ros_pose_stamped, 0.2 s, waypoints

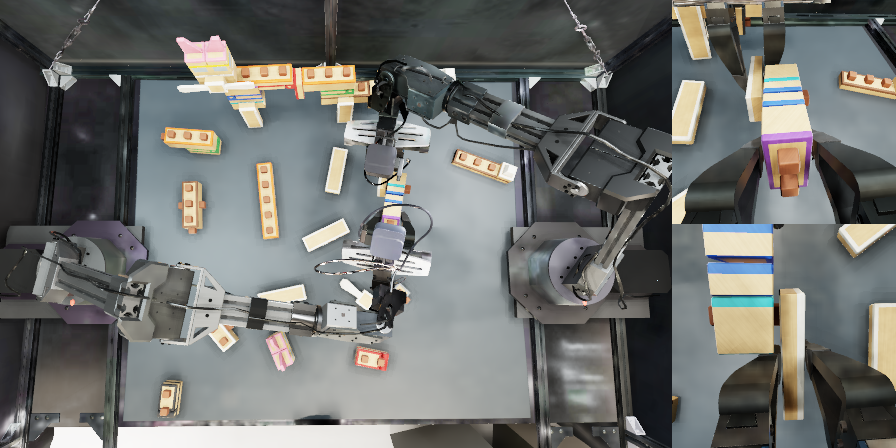R 192 -109 72, -50 -4 -86, 14 98 -13, 15. L 100 -117 106, 87 -20 -44, -14 -98 16, 31. Camera 0 0 850, 11 -2 -99, 0 -100 2
right_pose: {position: {x: 0.1924, y: -0.1087, z: 0.0717}, orientation: {x: -0.084, y: -0.961, z: 0.044, w: 0.258}}
right_gripper: {position: 0.0149}
left_pose: {position: {x: 0.0996, y: -0.1167, z: 0.1061}, orientation: {x: 0.850, y: -0.020, z: 0.517, w: 0.105}}
left_gripper: {position: 0.0313}

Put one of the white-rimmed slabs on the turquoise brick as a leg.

right_pose: {position: {x: 0.1885, y: -0.1164, z: 0.0705}, orientation: {x: -0.082, y: -0.960, z: 0.053, w: 0.261}}
right_gripper: {position: 0.0000}
left_pose: {position: {x: 0.0994, y: -0.1069, z: 0.1031}, orientation: {x: 0.852, y: -0.018, z: 0.514, w: 0.098}}
left_gripper: {position: 0.0000}
